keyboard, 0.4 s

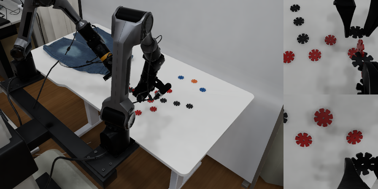R 2 701 791, -20 97 11, -60 -3 -80, 31. L -68 672 848, 59 66 -46, -61 -1 -79, 2. Camera 794, 0 66 76, 100 0 0

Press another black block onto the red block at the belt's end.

R> x31 L> x2
